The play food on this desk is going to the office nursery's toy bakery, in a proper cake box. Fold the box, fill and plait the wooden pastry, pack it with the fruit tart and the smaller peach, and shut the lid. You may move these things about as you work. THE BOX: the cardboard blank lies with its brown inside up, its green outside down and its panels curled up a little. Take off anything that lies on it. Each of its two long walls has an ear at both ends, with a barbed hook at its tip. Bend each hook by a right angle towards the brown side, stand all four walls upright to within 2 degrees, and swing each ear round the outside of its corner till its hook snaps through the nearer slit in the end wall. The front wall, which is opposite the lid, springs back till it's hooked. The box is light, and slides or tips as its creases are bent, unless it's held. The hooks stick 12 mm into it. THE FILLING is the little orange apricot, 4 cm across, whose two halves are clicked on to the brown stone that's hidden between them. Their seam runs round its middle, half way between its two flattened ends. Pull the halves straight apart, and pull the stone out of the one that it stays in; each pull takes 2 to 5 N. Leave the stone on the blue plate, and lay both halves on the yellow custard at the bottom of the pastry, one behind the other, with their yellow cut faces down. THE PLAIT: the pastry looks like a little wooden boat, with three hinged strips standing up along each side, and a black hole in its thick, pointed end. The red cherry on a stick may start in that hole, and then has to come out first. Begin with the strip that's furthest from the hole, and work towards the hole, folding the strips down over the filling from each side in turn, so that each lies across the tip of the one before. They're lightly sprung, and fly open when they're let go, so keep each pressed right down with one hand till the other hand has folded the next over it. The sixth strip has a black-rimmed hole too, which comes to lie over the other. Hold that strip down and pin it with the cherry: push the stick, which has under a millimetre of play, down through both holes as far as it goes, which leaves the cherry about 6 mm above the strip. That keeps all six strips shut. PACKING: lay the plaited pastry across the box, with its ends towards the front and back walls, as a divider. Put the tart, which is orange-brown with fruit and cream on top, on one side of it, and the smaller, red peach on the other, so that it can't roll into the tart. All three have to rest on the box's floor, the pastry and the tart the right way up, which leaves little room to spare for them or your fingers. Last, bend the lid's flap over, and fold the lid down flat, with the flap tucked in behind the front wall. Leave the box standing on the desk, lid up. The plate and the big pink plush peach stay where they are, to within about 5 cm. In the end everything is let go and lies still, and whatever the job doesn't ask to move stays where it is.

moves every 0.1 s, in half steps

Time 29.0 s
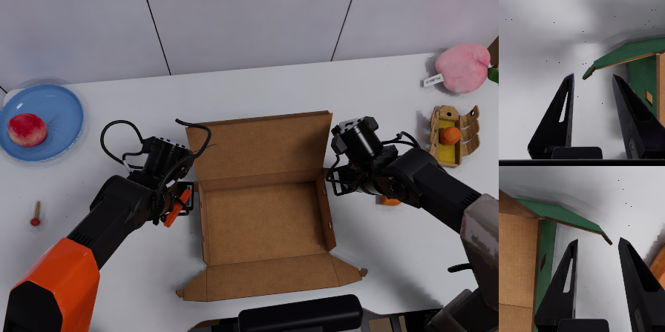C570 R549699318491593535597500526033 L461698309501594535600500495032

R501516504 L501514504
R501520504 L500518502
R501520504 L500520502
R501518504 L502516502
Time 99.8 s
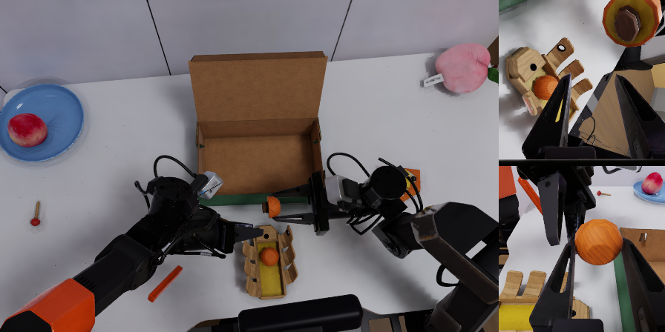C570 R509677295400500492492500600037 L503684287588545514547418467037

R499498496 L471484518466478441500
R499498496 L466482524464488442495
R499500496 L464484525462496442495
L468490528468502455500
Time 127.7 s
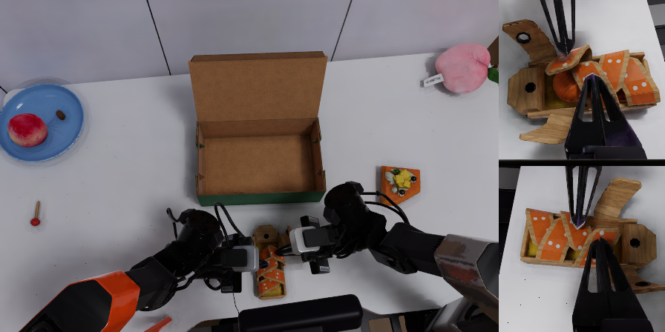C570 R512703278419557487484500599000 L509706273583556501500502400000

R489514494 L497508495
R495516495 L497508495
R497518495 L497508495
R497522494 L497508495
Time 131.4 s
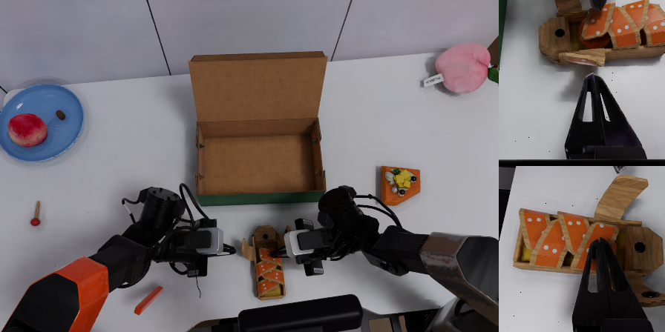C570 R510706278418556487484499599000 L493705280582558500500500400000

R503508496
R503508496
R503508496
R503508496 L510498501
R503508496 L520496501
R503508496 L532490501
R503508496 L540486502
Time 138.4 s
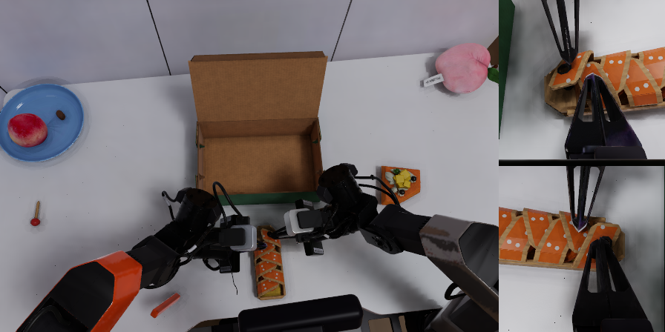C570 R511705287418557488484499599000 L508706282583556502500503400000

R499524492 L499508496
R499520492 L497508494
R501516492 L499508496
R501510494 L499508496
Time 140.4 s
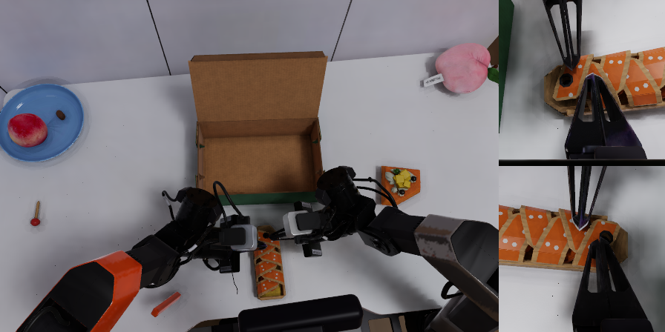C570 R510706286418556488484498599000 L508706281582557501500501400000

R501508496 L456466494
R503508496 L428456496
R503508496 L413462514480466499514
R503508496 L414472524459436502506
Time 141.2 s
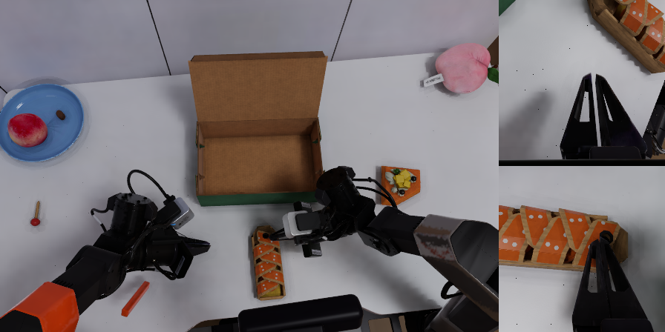C570 R510706286418556488484498599000 L478704282572568516560453435005

R503508496 L412484524456420496506
R503508496 L412484524458418494500
R503508496 L411484528461416492505
R503508496 L411484528463418493500
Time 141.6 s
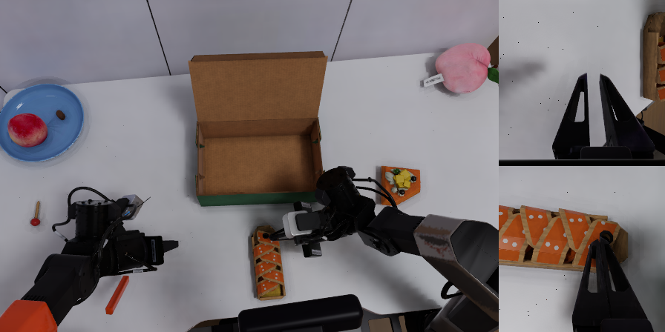C570 R510706286418556488484498599000 L461705284560575527578438498012

R503508496 L411484528465416491500
R503508496 L409484530467414489500
R503508496 L409484528469414488505
R503508496 L407484527471414488505
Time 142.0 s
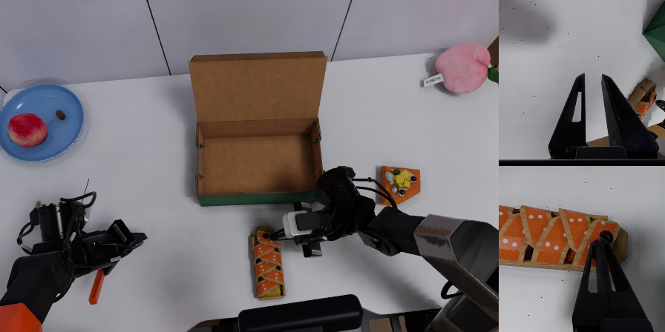C570 R510706286418556488484498599000 L445705287547581536555441559016

R503508496 L407486527474414486506
R503508496 L407488527474412486500
R503508496 L408488525476412484500
R503508496 L408488525478412485500
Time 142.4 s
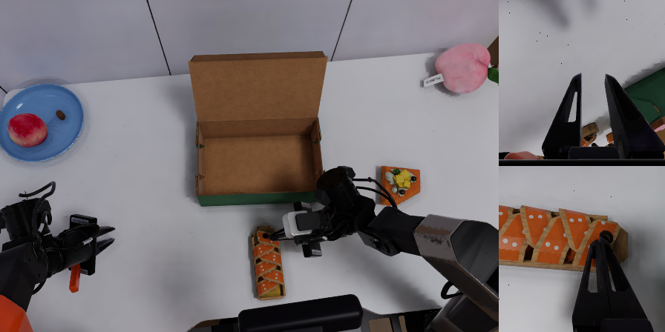C570 R510706286418556488484498599000 L428706289533586540501458591020

R503508496 L406488525480410485505
R503508496 L406488525482412485505
R503508496 L406488525484412486506
R503508496 L404488525486410486500
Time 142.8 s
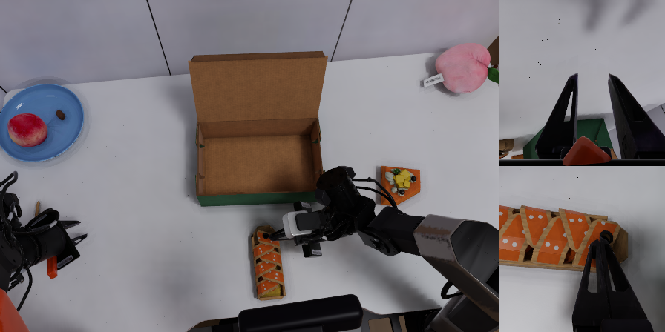C570 R510706286418556488484498599000 L412707292518590539440479577027

R503508496 L404488523488410486500
R503508496 L404486523490410486500
R503508496 L404486523492408487505
R503508496 L404488523494408487505
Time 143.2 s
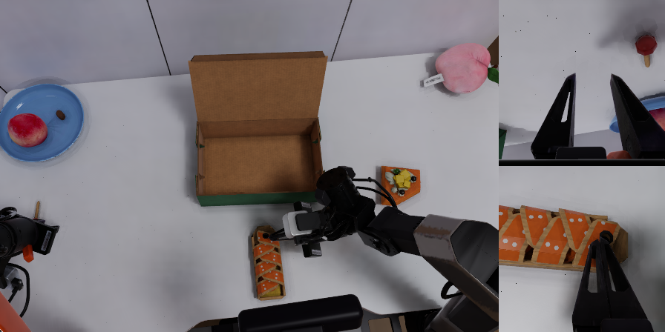C570 R510706286418556488484498599000 L395707294505594535403496525031

R503508496 L421488519497428492500
R503508496 L437486517501448496500
R503508496 L462484515504472501500
R503508496 L478482513505492505500
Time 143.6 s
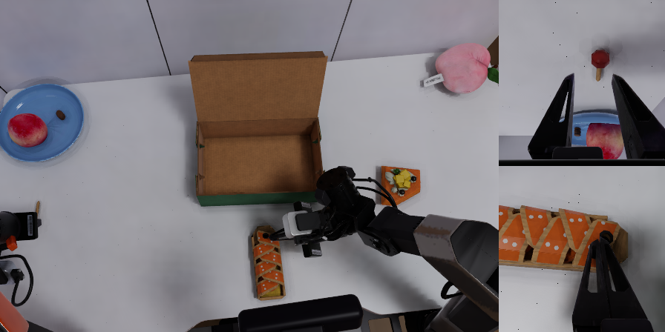C570 R510706286418556488484498599000 L387708296500595531400502495032

R503508496 L489482509505498505500
R503508496 L489482509507500505500
R503508496 L489482509507500505500
R503508496 L489482509507500505500
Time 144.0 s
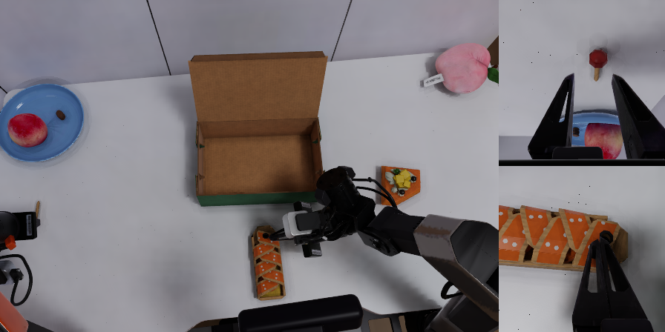C570 R510706286418556488484498599000 L386707296499595531400501494032

R503508496 L493486507505500505500
R503508496 L495490505
R503508496 L497494504
R503508496
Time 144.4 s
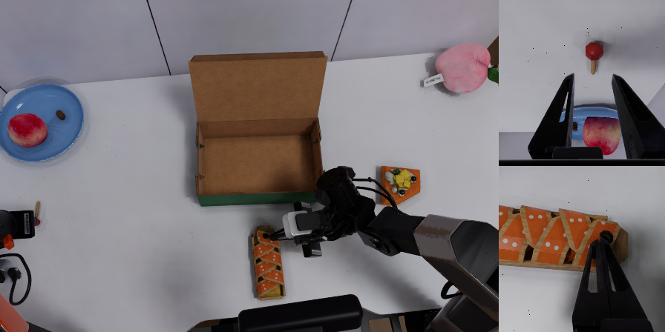C570 R510706286418556488484498599000 L386706296498594533400500494032

R503508496
R503508496
R503508496
R503508496 L498516498500496500500
R503508496 L497530495500492498500
R503508496 L501530490498494498500
R503508496 L503528494
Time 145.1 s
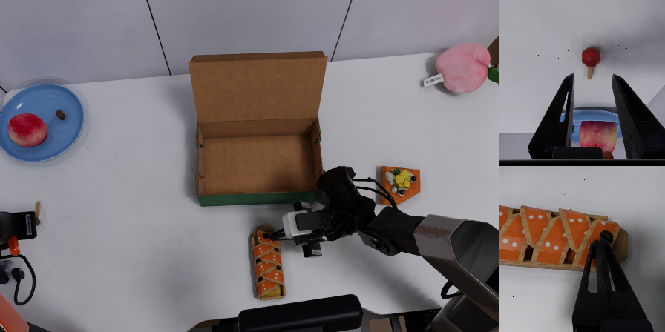C570 R510706286418556488484498599000 L385709296496594535400499492032

R503508496 L502526502
R503508496 L501526504
R503508496 L502520500
R503508496 L504518501
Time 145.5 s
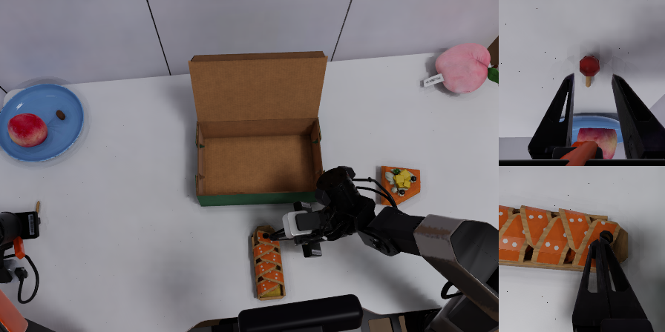C570 R510706286418556488484498599000 L384712297496594535400499491032

R503508496 L504518503
R503508496 L504522503
R503508496 L504522503
R503508496 L504518501
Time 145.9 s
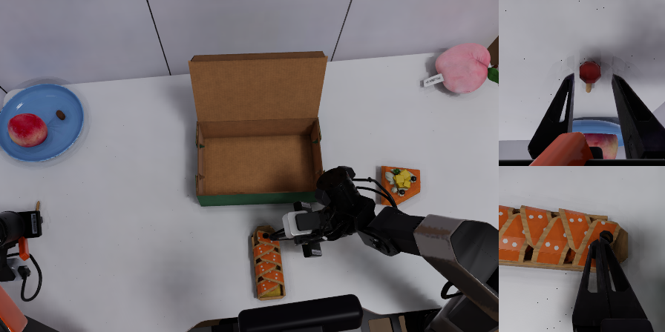C570 R510706286418556488484498599000 L384714298496594535400499491032

R503508496 L504512499498500498468
R503508496 L503508496498498498468
R503508496 L503506496498498498481
R503508496 L503506496498500498484
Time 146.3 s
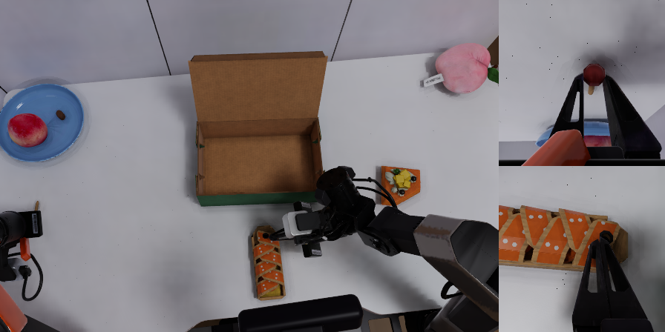C570 R510706286418556488484498599000 L384715298496594535400499491017

R503508496 L505506497498500498484
R503508496 L503506496498500498484
R503508496 L502506498
R503508496 L502506498
R503508496 L502504498
R503508496 L502504498
R503508496 L500504498
R503508496 L500504498
R503508496 L500504498
R503508496 L502504498
R503508496 L502504498
R503508496
R503508496
R503508496
R503508496
R503508496 L500504498498500500514
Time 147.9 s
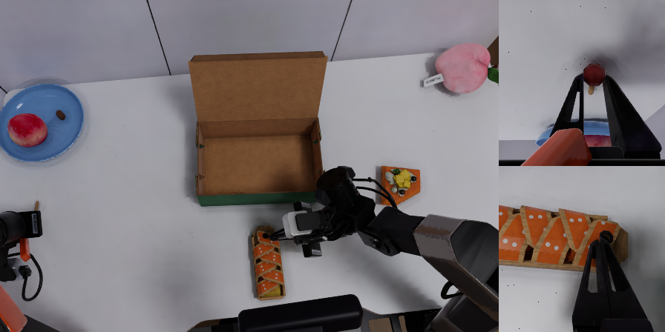C570 R510706286418556488484498599000 L384715298496593535400499491017

R503508496 L500504498498500500507
R503508496 L502502498498500500505
R503508496 L499492504
R503508496 L497492504
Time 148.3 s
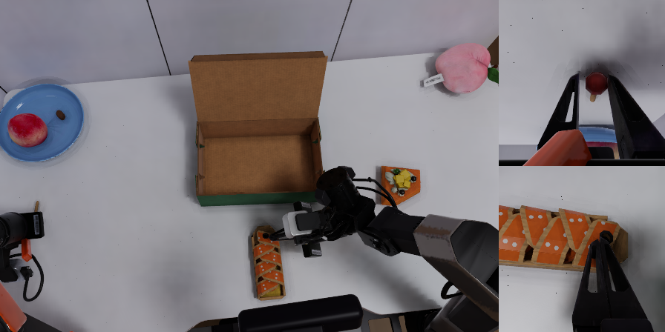C570 R510706286418556488484498599000 L385716298497594534400500491024

R503508496 L497492504
R503508496 L497492504
R503508496 L498498500
R503508496 L498502498
R503508496 L498502500502500500476
R503508496 L500502500500500500476
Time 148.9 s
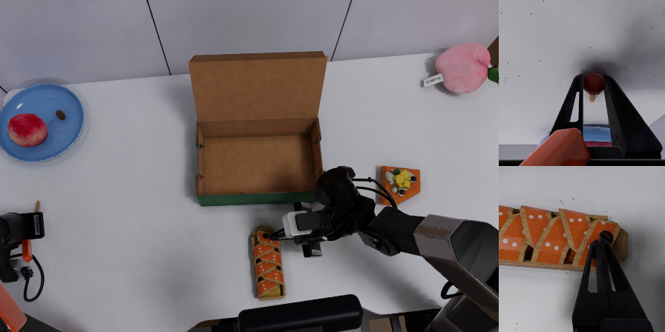C570 R510706286418556488484498599000 L385716298497594534400500491017

R503508496 L500500500500500500483
R503508496 L498500500500500500484
R503508496 L498500500500500502484
R503508496
R503508496
R503508496
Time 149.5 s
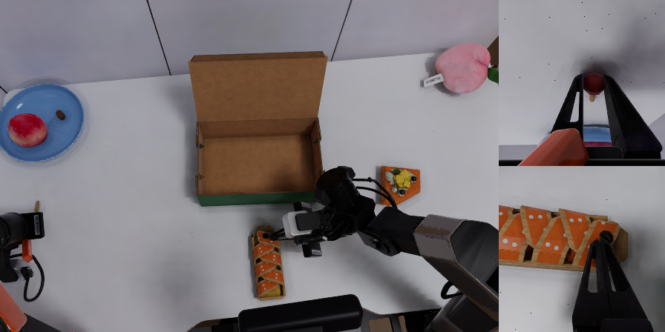C570 R510706286418556488484498599000 L385716298497594534400500491017

R503508496
R503508496
R503508496
R503508496
R503508496
R503508496
R503508496
R503508496
R503508496
R503508496
R503508496 L500464500
R503508496 L500430500
R503508496 L532434504511536510490
R503508496 L566456507520572519490
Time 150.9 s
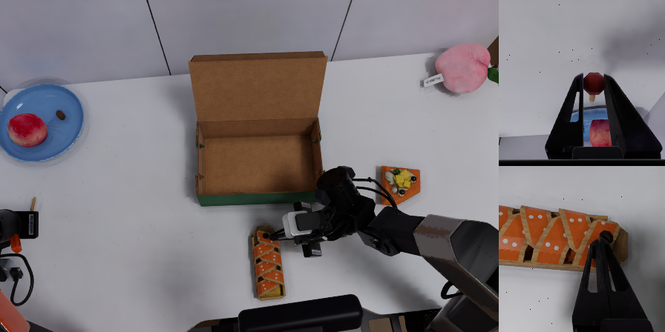C570 R510706286418556488484498599000 L388708297498593536400495507017

R503508496 L593480497517586521490
R503508496 L598486494517586521490
R503508496 L598484496521586523490
R503508496 L598484496523586523490
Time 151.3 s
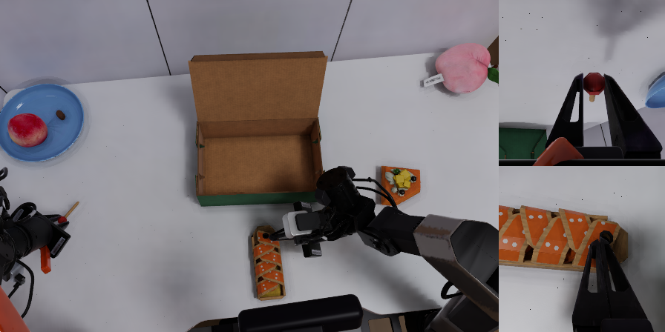C570 R510706286418556488484498599000 L406706296509589544425477562017

R503508496 L598484496525586524490
R503508496 L598486496525586524490
R503508496 L600486496527586524490
R503508496 L600484496529584524490
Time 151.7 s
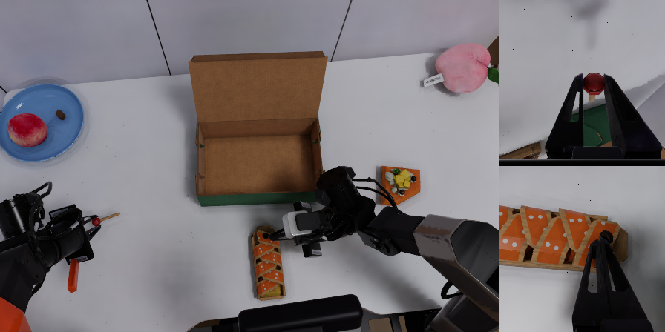C570 R510706286418556488484498599000 L425704295522584550478455586017

R503508496 L598484494533584523490
R503508496 L600484494535584523490
R503508496 L600484494535582523490
R503508496 L600484494537584521490
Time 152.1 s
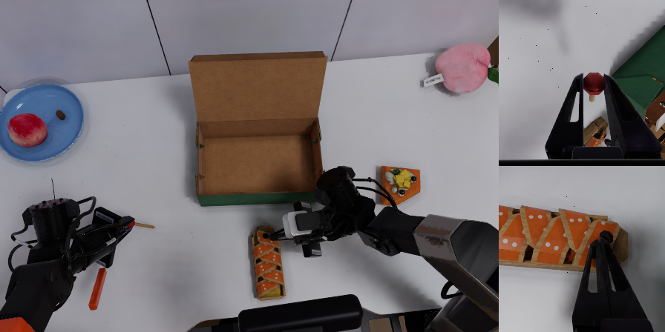C570 R510706286418556488484498599000 L443701294537577551535437569017

R503508496 L600484494541582522490
R503508496 L600486492542580520490
R503508496 L602484490544580518490
R503508496 L602484492546580519490
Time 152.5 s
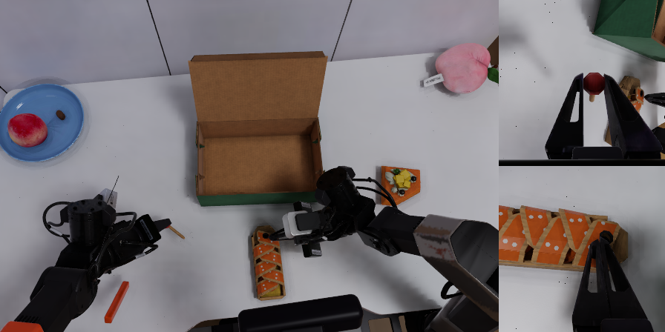C570 R510706286418556488484498599000 L462699293553570548572433518017

R503508496 L600486490550578517490
R503508496 L602488490550578515490
R503508496 L601490488551576513490
R503508496 L600488490551574511490
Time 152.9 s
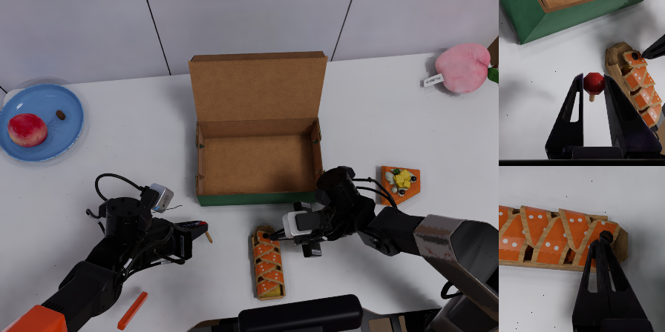C570 R510706286418556488484498599000 L480697291569561539572447455017

R503508496 L600488492555572508490
R503508496 L602486492558572506490
R503508496 L602486492560572504490
R503508496 L602486492561570500490
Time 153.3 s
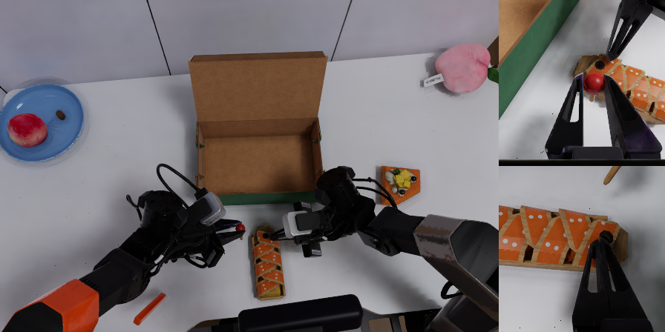C570 R510706286418556488484498599000 L499695289582552524539480410017

R503508496 L583488496549554499490
R503508496 L565492497535540497490
R503508496 L536492499519520497490
R503508496 L516492502506506497490
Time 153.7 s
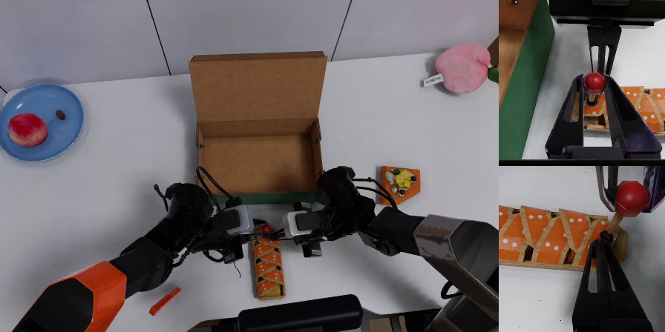C570 R510706286418556488484498599000 L509694289587548515518499402017

R503508496 L504494501
R503508496 L504494501
R503508496 L504494501
R503508496 L502494500
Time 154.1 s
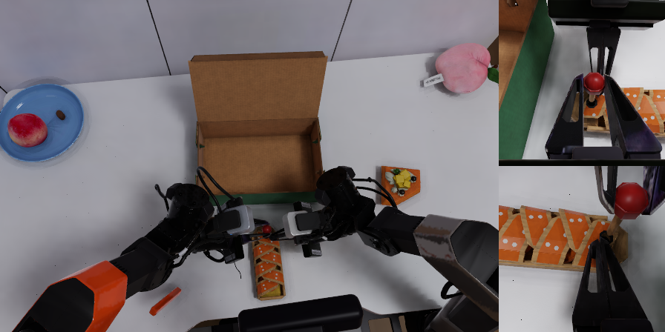C570 R510706286418556488484498599000 L509694289587547515517500402017

R503508496 L502494500
R503508496 L502496502
R503508496
R503508496
R503508496
R503508496
R503508496
R503508496 L498506498502500500490
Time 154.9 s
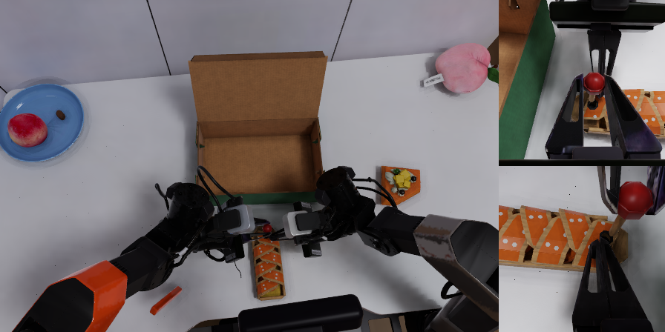C570 R510706286418556488484498599000 L510693289587547515517500401017

R503508496 L497510495504500501490
R503508496 L495512493504502503490
R503508496 L497510494
R503508496 L498504498
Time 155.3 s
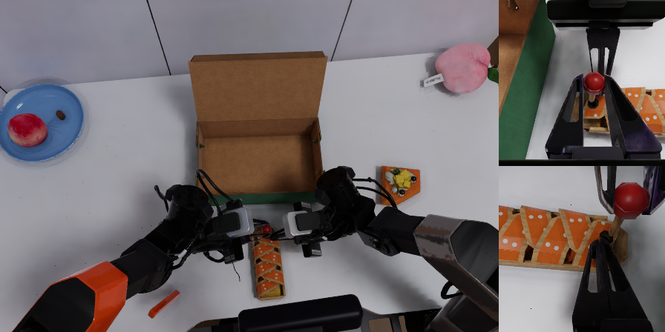C570 R510706286418556488484498599000 L509694288587546516516502401017

R503508496 L498504498
R503508496 L500504498
R503508496
R503508496
R503508496
R503508496
R503508496
R503508496
R503508496
R503508496
R503508496
R503508496 L498504500
R503508496 L498508500
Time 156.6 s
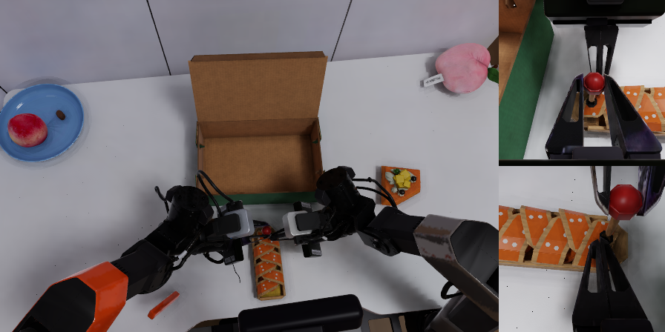C570 R510706286418556488484498599000 L509695288587547515516502401017

R503508496 L498510500
R503508496 L498512502
R503508496 L500512502
R503508496 L500512500
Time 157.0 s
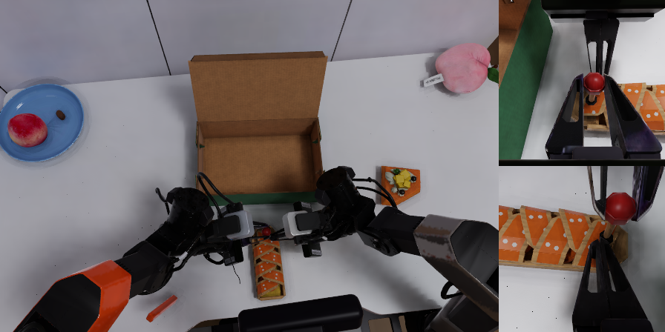C570 R510706286418556488484498599000 L509696288587547515516503401017

R503508496 L500512500
R503508496 L500514500
R503508496 L500510502
R503508496 L498506502
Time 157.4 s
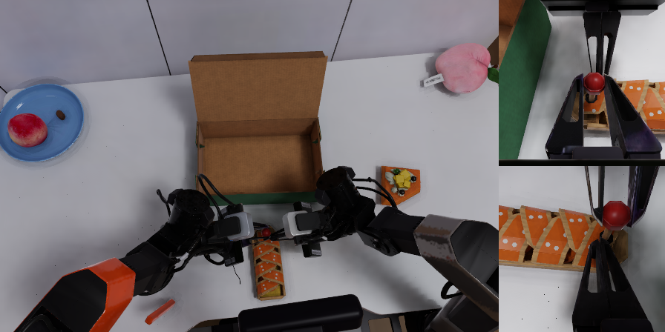C570 R510706286418556488484498599000 L509698288587547515516503401017

R503508496
R503508496
R503508496
R503508496
R503508496
R503508496
R503508496
R503508496
R503508496
R503508496
R503508496
R503508496 L500506500
R503508496 L500512500
R503508496 L500514498
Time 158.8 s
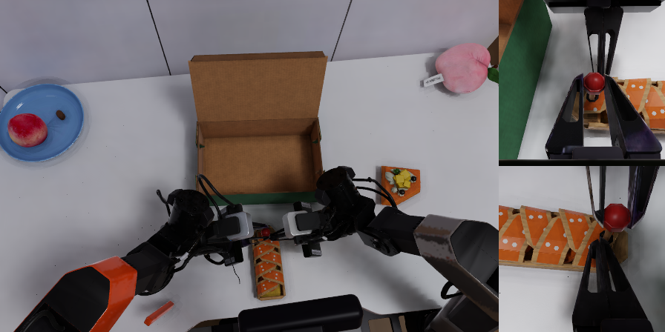C570 R510706286418556488484498599000 L509700288587547516516503401017

R503508496 L500514498
R503508496 L500514500
R503508496 L500514500
R503508496 L500508500
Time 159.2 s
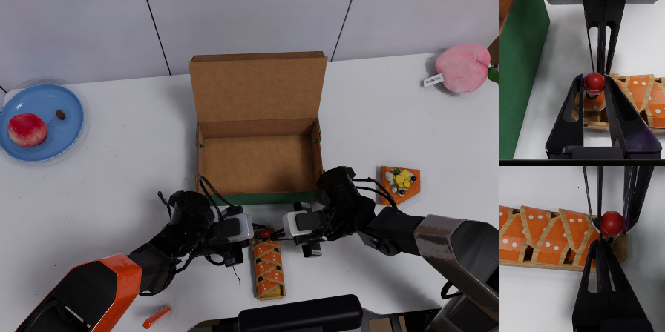C570 R510706286418556488484498599000 L509702288587547515516502401017

R503508496
R503508496
R503508496
R503508496
R503508496
R503508496
R503508496
R503508496
R503508496
R503508496
R503508496
R503508496
R511498495 L500502500
R517490494
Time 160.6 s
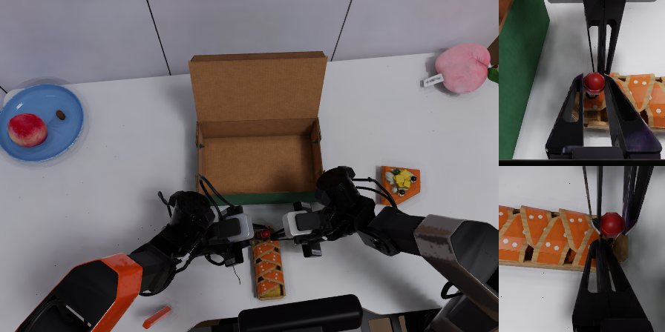C570 R510706286419557487484499599000 L509702288587547515516502401017

R537480493 L500504500
R549472499 L500504500
R538472505 L500504500
R526464514505504507500 L500508500
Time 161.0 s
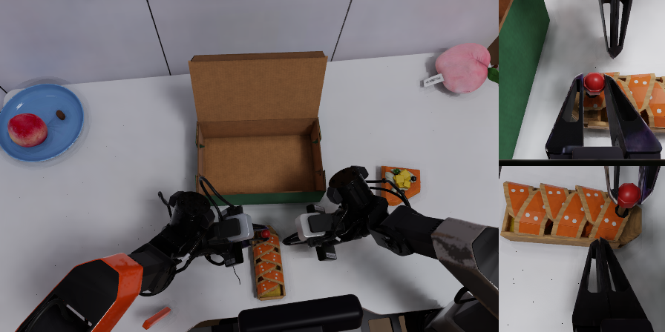C570 R517706284421559485483503598000 L509702288587547515516503401017

R527466512505502507500 L500510500
R526468514503504505500 L500510500
R520468515505504505500 L500508500
R516470514505502507500 L498506500
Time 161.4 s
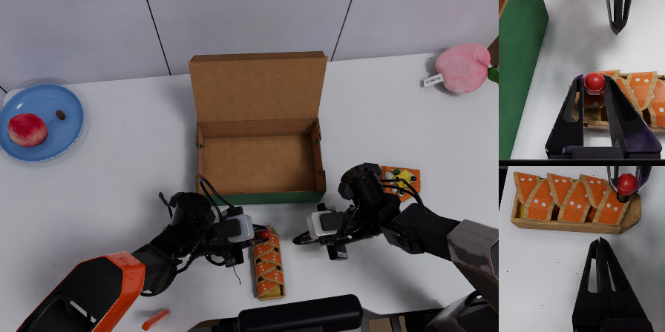C570 R522703284421559484483504598000 L509704288587547515516503401017

R512472514505502507500 L498506500
R510476514505502505500 L500506500
R505478511507502505500 L500512500
R501480510507502507500 L500516500
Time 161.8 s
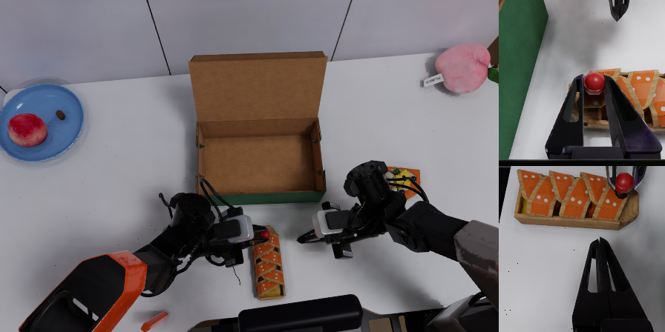C570 R524702284421559484483503598000 L509704288587546515516503401017

R499482510505502507500 L500516500
R499482510505502505500 L498514500
R501484510505502505500 L498512500
R501484510505502505500 L498512500
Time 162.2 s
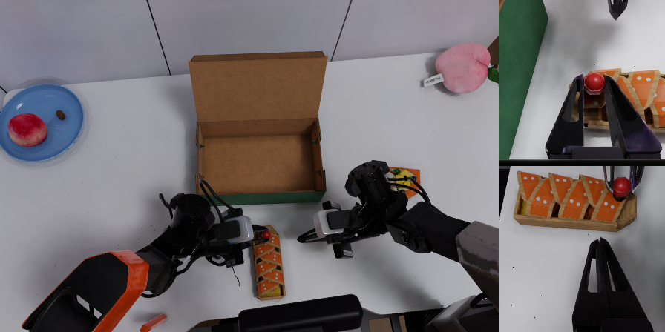C570 R524701285420559485483502599000 L510705288588545515515504401017

R499486508 L498512500
R497490506 L498512502
R499494504 L498512500
L498510500
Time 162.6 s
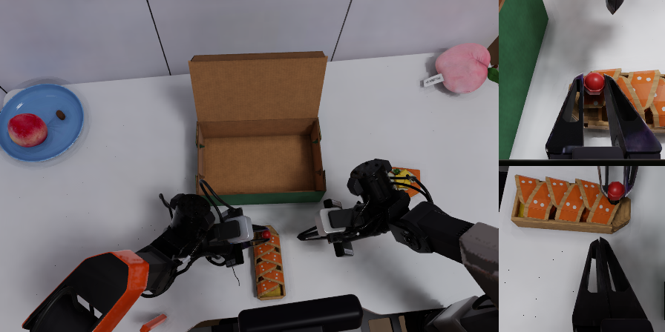C570 R524700285419558487484501599000 L510705288588545515515504401017

L498510500
L498510500
L498510500
L498510500
L498510500
L498510500
R493502493482516481514 L498508500498498502504
R486502486467532465510 L498506500
R477496477465536461518 L498506500498498502514
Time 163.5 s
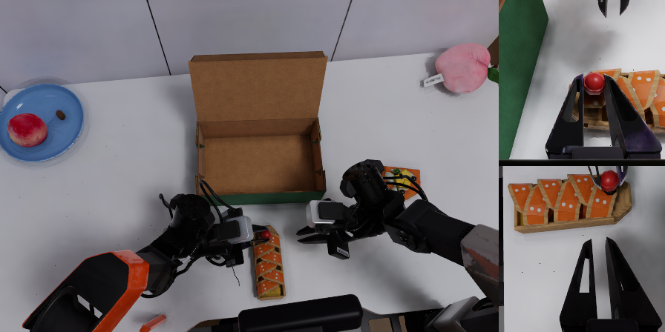C570 R523701285428568490503518598013 L510705288588545516516504401019

R476496472469538459510 L498506500500498502510
R474498472475544460517 L477480495498500502506
R472498472479546461512 L455454488
R472500468483548463517 L424436509494484503506
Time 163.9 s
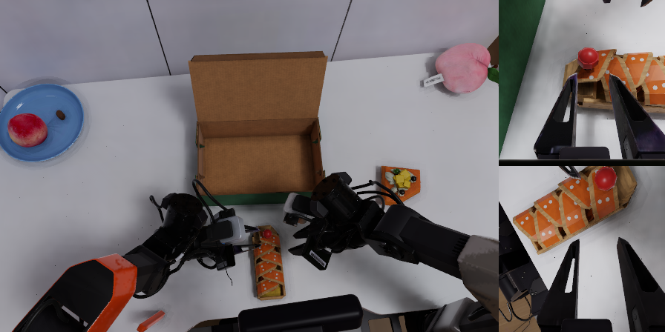C570 R520700282447585500545529584033 L503704287585550515518499402028

R472502468489552466511 L410418540497466504506
R470504468496554471517 L399418554495456505509
R470506468502556474512 L395426554493454505506
R469506465509558481517 L393434556493454505509
